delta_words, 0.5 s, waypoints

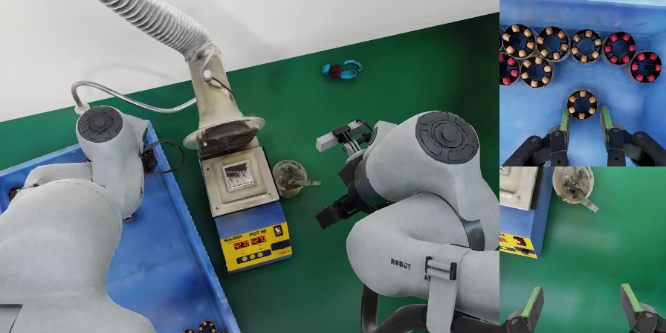R 177 720 337, -11 97 20, 86 -1 51, 90. L -271 876 474, -12 97 22, 85 -1 52, 39. Camera 893, 0 86 51, 100 0 0

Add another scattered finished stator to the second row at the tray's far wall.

R open 1 L left 31 up 7 away 23 tipaway 2 tipleft 2 close 21
